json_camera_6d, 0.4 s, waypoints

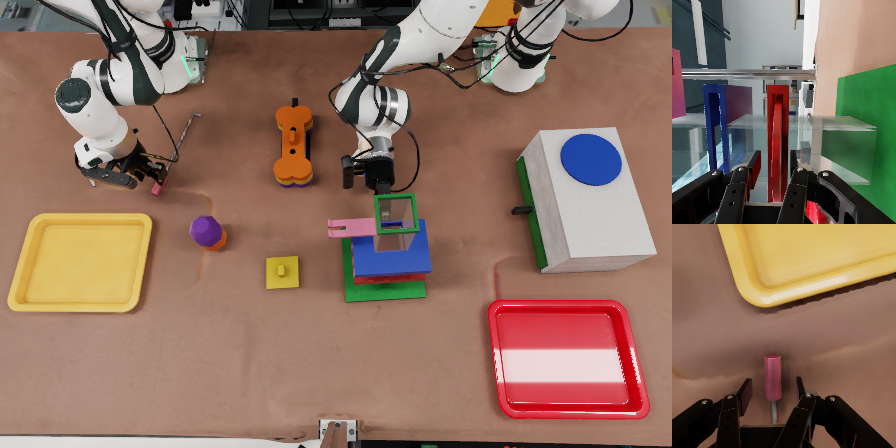R -501 -122 1113, 0 37 93, -97 -23 9, 54. L 116 9 970, 6 93 -36, 1 36 93, 36. Camera 1039, -2 -35 -93
{"right": {"position": [-0.501, -0.122, 1.113], "rotation": [-0.248, 0.900, -0.359, -0.969, -0.232, 0.088], "gripper": 0.054}, "left": {"position": [0.116, 0.009, 0.970], "rotation": [-0.998, 0.060, -0.008, 0.014, 0.356, 0.934], "gripper": 0.036}}

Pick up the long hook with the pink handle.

{"right": {"position": [-0.497, -0.108, 1.144], "rotation": [-0.265, 0.905, -0.334, -0.964, -0.239, 0.117], "gripper": 0.055}, "left": {"position": [0.111, -0.024, 0.985], "rotation": [-0.999, 0.054, -0.005, 0.014, 0.353, 0.935], "gripper": 0.035}}
